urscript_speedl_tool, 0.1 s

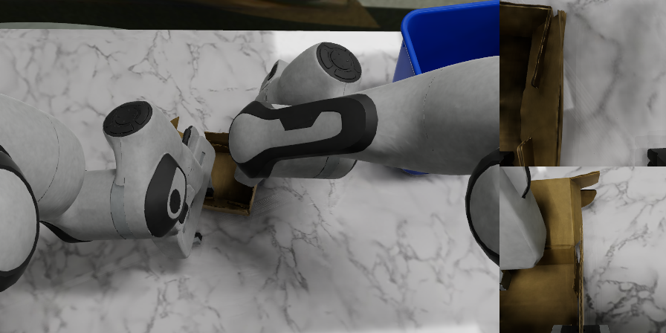R -4 896 479, -43 90 6, 25 6 97, 2. L -82 940 364, 28 95 -11, -20 -5 -98, 76. Camera 958, 0 90 43, 100 0 0

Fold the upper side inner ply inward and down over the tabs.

speedl(in_tool([0.000, -0.002, 0.005, 0.00, 0.00, 0.00]), a=5) # right
rq_move(255) # right
speedl(in_tool([0.000, 0.000, 0.000, 0.00, 0.00, 0.00]), a=5) # left
rq_move(0) # left
